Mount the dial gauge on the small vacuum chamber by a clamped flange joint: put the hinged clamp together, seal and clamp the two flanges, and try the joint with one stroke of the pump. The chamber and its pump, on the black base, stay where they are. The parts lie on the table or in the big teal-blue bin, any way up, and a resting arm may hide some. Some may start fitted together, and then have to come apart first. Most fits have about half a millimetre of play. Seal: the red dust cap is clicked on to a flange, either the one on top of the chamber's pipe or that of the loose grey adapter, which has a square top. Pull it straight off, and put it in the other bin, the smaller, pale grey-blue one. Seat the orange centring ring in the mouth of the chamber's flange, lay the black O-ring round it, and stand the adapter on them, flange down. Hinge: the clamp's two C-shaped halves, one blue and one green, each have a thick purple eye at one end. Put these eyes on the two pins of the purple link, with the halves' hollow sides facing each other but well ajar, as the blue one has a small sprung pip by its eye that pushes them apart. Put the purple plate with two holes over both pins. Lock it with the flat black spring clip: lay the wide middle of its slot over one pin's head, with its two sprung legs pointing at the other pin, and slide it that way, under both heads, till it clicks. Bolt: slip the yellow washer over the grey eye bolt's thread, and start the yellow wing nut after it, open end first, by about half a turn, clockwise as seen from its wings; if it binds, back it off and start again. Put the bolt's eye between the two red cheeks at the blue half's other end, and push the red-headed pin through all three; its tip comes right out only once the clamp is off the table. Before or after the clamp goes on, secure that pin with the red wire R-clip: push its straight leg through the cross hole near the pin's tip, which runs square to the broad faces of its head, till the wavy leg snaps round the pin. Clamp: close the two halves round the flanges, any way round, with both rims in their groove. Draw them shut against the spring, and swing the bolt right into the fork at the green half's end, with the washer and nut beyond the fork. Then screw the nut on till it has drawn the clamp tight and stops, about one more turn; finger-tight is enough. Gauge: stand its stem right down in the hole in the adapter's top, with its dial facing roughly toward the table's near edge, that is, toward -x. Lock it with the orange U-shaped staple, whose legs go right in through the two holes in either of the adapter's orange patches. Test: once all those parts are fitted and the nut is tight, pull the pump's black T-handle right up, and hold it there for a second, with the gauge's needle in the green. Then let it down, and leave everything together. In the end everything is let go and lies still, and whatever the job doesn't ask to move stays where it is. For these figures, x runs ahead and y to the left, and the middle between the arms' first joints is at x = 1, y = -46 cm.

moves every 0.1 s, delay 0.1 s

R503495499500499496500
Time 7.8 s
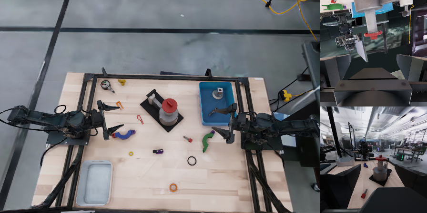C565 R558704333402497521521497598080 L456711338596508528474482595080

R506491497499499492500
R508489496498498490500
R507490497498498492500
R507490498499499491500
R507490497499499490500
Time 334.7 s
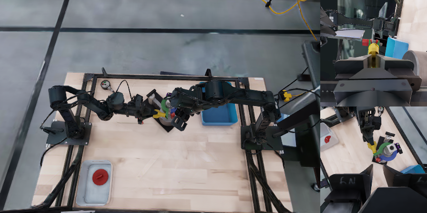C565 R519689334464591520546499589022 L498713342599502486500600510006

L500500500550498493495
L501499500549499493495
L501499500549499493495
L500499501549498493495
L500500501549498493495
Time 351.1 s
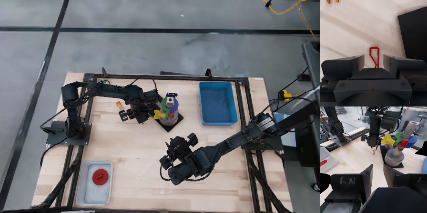C565 R509712309448558563576498565022 L470751354498600500590502543031

L501505500
L500504500
L500505500
L501505501
L500505500
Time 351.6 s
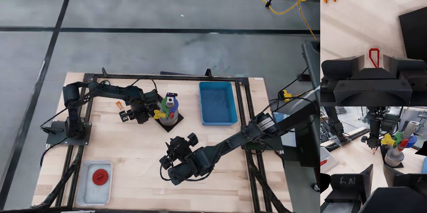C565 R509712309448558563576498565022 L470753354498600500590502543031

L500505500
L500505500
L501504500
L500504500
L501503500
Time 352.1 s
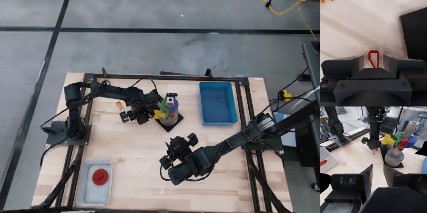C565 R509712309448558563576498565022 L470755355499600500590501543031

L499502500
hold
hold
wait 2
L500501500500500500469
L500501500500500500469
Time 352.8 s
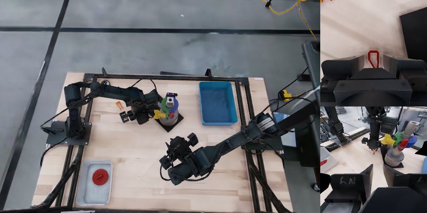C565 R509712309448558563576498565022 L471755355499600500590501543019

L499502500500500501481
L499501500500500501482
L500501500500500500482
hold
R506500501 L498498499
R512500502 L499493499
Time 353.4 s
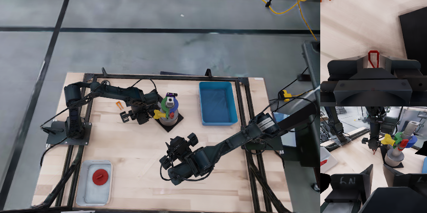C565 R510712309448558563576498565022 L471755355499600500590501543019

R515501503 L499491500
R515501502 L501489500
R515501502 L500490500
R515501503 L500489500
R515501503 L500490500
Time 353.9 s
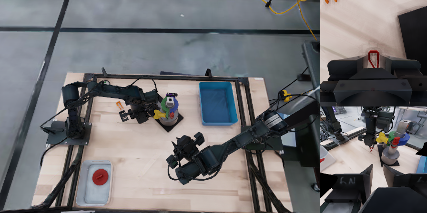C565 R517712310448558563576498565022 L470751354499600500590501543019

R514500502 L500490500
R514500502 L497490499
R515501503501500499500 L494489497
R515501503 L492489497500501500490
R515501503 L492489497
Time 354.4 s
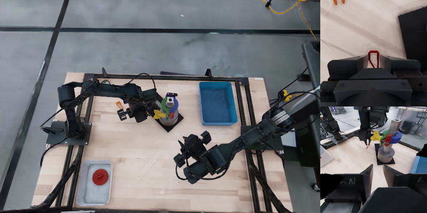C565 R524712311448558563576498565022 L468746354499600500590501543019

R515500503 L491490497500502500490
R515501502 L491490496
R515501502 L491490496
R514500503 L492490497500501500490
R514500503 L491491496
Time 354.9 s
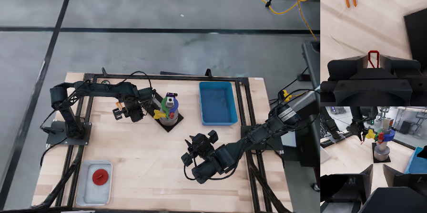C565 R531712312448558563576498565022 L464741352499600500591501541019

R514501502 L490492495500502500490
R515501503 L489493494500503500490
R515501503 L488493494
R515500503 L488492494500502500490
R515501503 L488492495
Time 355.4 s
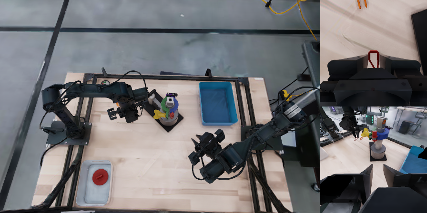C565 R539712314448558563576498565022 L458736350499600500593501538019

R515500503 L489493494500502500490
R514501503 L489493494
R514501503 L496494491500503500490
R515501502 L501496489500503500490
R515500502 L504496488500503500490
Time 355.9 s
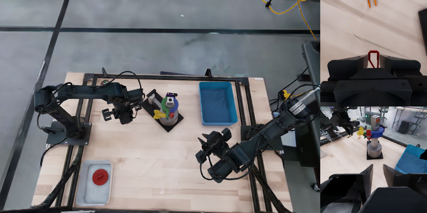C565 R547712315448558563576498565022 L455733346499600500594501533019

R515500503500500499500 L504496488500503500490
R515501503 L504496488500503500490
R515501503 L504496488500503500490
R515501502 L504496488500503500490
R514501502 L504496488500503500490
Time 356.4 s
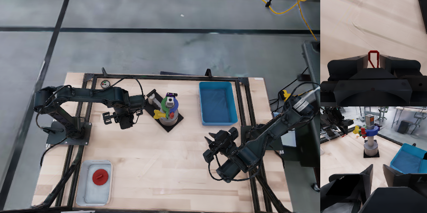C565 R553712316448558563576497565022 L457731340499600500596501529019

R508500502 L507498489500503500490
R503500501 L509499489
L510499489500502500490
L510499489500503500490
L510499490500503499490
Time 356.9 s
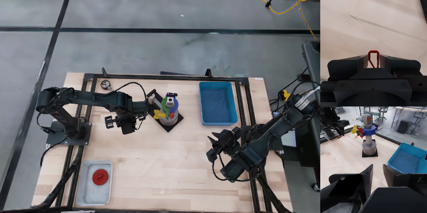C565 R556712316448558563576498565022 L461731334498600500597502524019

L510500490500502499490
L511500489500502500490
L511500489500503500490
L507499494
L507499493
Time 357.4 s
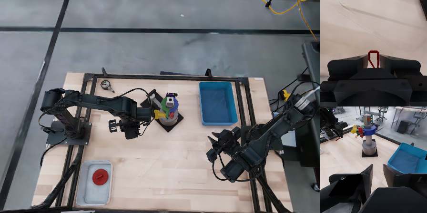C565 R556712316448558563576497565022 L465731329499600500598501520019

L509500491500502500490
L510500488
L510499490500502500490
L510499490500503500490
L511499490
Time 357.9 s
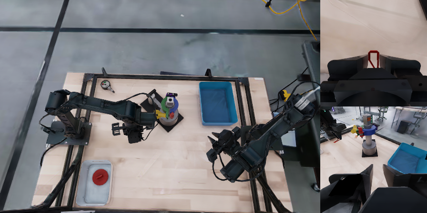C565 R556712316448558563576497565022 L470731324499600500599501517019

L511500489500502500490
L511500489500502500490
L507500493
L507500493501502500490
L509500492500502500490
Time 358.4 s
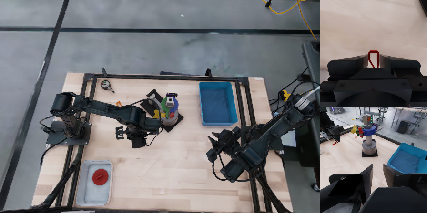C565 R556712316448558563576497565022 L474731320498600500599502513019

L511500490500503500490
L511501490
L510501490500502500490
L511500490500503499490
L511501490
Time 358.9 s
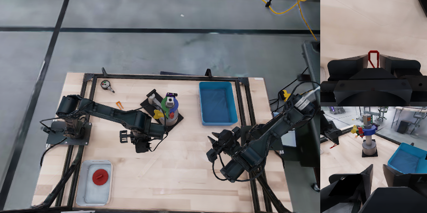C565 R556712316448558563576497565022 L479731315499600500600501509019

L511500490500502500490
L511503491500502500490
L512505493500502500490
L512507494500502500490
L512506494500502500490
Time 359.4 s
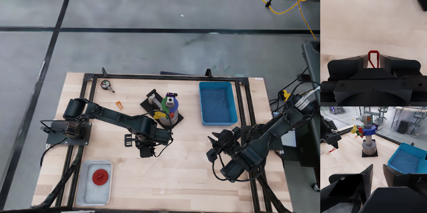C565 R556712316448558563576497565022 L484733311499600500600501506019

L512506493500502500490
L513506494500503500490
L513506494
L512505494500502500490
L511506496
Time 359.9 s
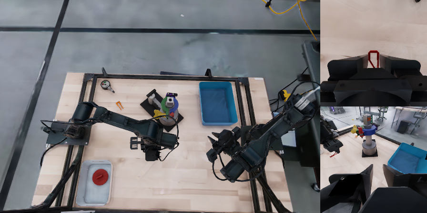C565 R556712316448558563576497565022 L491737308498600500600502502019

L511508497500502500490
L512510497
L512509497500502499490
L512509497
L512509498501502500490
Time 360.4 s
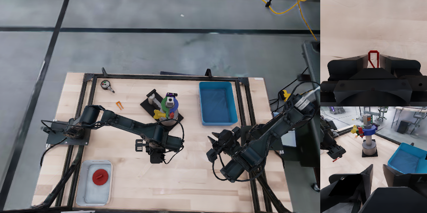C565 R556712316448558563576497565022 L496741306499600500600501500019

L512509497
L511509498
L510509498500501500490
L510509498
L509509498500501499490
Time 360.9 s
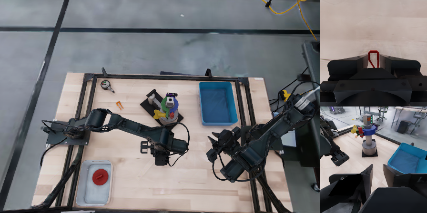C565 R556712316448558563576497565022 L501746305498600501600502498019

L507508499
L507507498500502500490
L506506499
L505506499
L505505499
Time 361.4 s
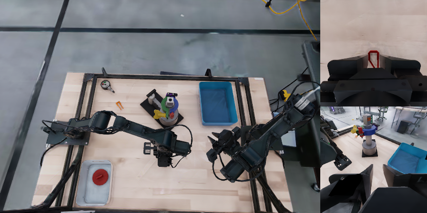C565 R556712316448558563576497565022 L504750304498600501600502496019

L506504499
L504504499
L503504499
L503504499500501500490
L504503500
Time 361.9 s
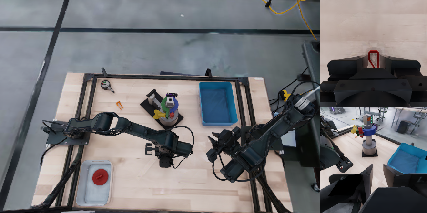C565 R556712316448558563576497565022 L506752304498600501600502496019

L502503500
L501504500
L501505500
L501505500
L501505500
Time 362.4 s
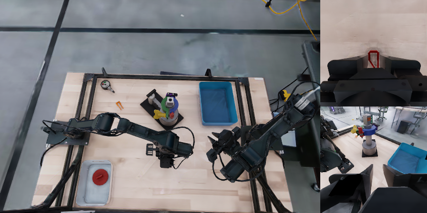C565 R556712316448558563576497565022 L507754304498600501600502495019

L500505500
L500505500
L500503500
hold
hold
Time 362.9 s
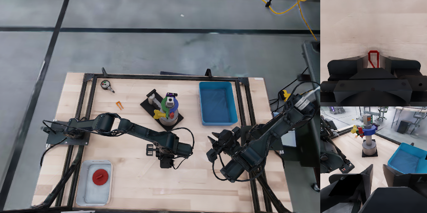C565 R556712316448558563576497565022 L507756304498600501600502495019

hold
hold
R500500500500500500510 L500500500500500500514
R500500500500500500510 L500500500500500500509
R500500500500500500506 L500500500500500500507
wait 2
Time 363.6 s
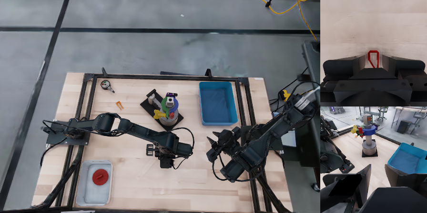C565 R556712316448558563576497565031 L507756304498600501600502495027

hold
R500500500504496495500 L499494500
R500500500508492491500 L499488500
R500500500510490488500 L499485500499500499500
R500500500509490489500 L499484500
R500499500509490489500 L499485500
R500500500510489488500 L499484500
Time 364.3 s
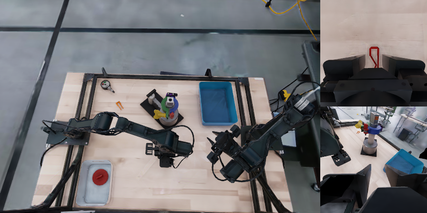C565 R556712316449558563564477573031 L506750304499600500600501495027

R500500500506493493500 L499490500
R500500500507493492500 L495495501500500496500
R500500500509490490500 L489499502499500493500
R500500500511488487500 L487498503498500492500
R500501500512488486500 L487499503498500493500
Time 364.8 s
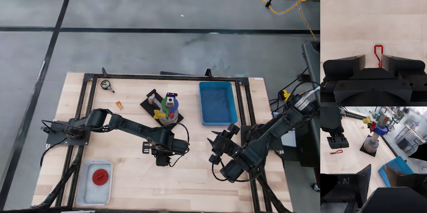C565 R556712317449558563543453577031 L502746305506600499600494495027

R500500500511488487500 L487498503499500493500
R501500500508492491500 L491499502499500495500
R500500500508492491500 L491499502499500495500
R500500500509490489500 L489499502499500494500
R500500500511487486500 L487500502498500493500
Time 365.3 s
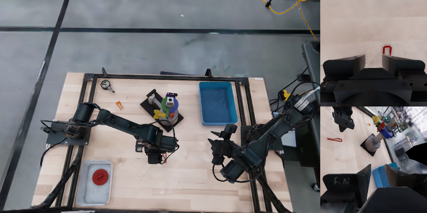C565 R556712317450558564518435573031 L496746306515599497599484495027

R500499500511488487500 L487500503498500493500
R500500500511488487500 L487499503499500493500
R500500500508492491500 L491499501499500495500
R500500500508492491500 L491499502499500495500
R500500500509490489500 L489500502499500494500
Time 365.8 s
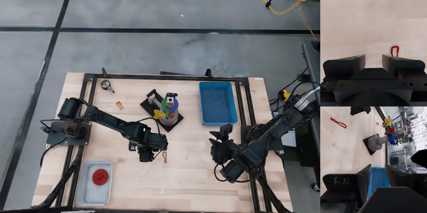C565 R557711317450558564493423564031 L491746307526597495597474496027

R499499500511487487500 L486500503498500493500
R500500501511488487500 L486499502498500493500
R500500501511488487500 L487500502499500493500
R500500500508492491500 L492500502499500495500
R501500500508492491500 L491499502499500495500
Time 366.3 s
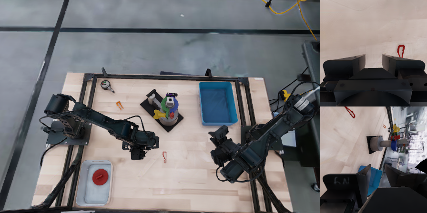C565 R556711317450558564463418544031 L484746309536593493593464496027

R500500500509490489500 L489499502499500494500
R500500500512487487500 L487499503498500493500
R500500500512488487500 L487499503498500493500
R500500500511488487500 L486499503498500493500
R500500500507492491500 L491499502499500495500
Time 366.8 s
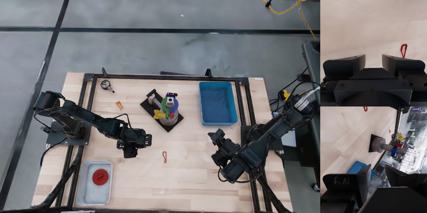C565 R556711317449557565440423521031 L478746310546588490589454498027

R500500500503496496500 L491499502499500495500
L489499502499500494500
L487500502499500493500
L489500502499500494500
L490499502499500495500
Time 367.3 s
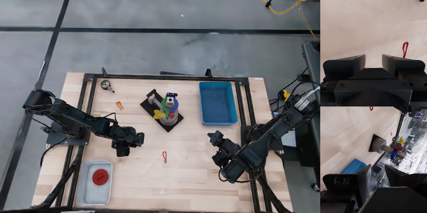C565 R556711317449557564436425517031 L472746311554583488584446498027

L491499502499500495500
L493499501499500496500
L494500501499500497500
L494499501499500496500
L493500502499500496500
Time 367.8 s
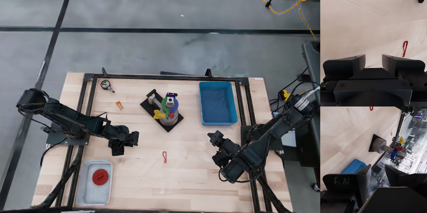C565 R556711317449558564436425517031 L468746312559579487580440499027

L494499501499500497500
L495499501499500498500
L496499501499500498500
L496500501500500497500
L496499500500500497500
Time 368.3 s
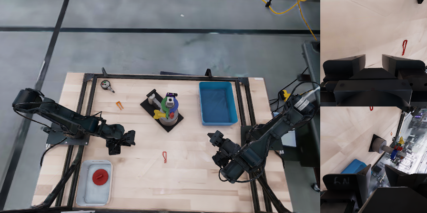C565 R556711317449558564436425517031 L466745313563577486577437500027

L496499501
L496499501499500498500
L496500501499500497500
L495501501
L496499501500500497500
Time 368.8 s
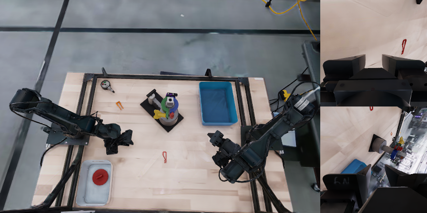C565 R556711317449558564436425517031 L464745313566574486575434500027

L496499501
L496499501499500498500
L498499500
hold
hold
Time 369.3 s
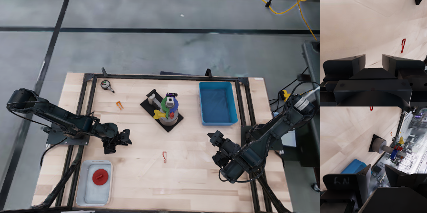C565 R556711317449558564436425517031 L462745314567572485573432501027

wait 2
R498501500500501499500
R495504497499500494500
R491509493498500489500
R486514489495499484500
R480518487493499481500
